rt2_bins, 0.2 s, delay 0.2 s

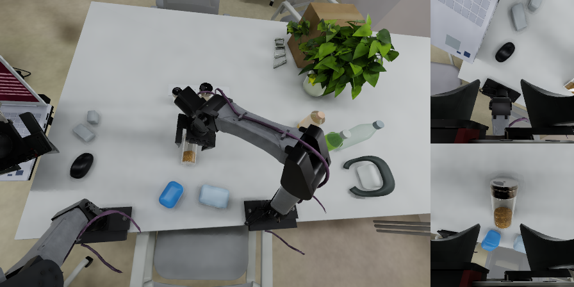R 241 -2 89, 13 21 -97, -7 -97 -22, 87. L 163 402 213, 36 20 -91, 49 -87 0, 86. Camera 7 3 707, 36 -14 -92, -5 -99 14

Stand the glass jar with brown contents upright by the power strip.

0 129 131 117 127 129 128 1 128 128 128 128 128 128 0
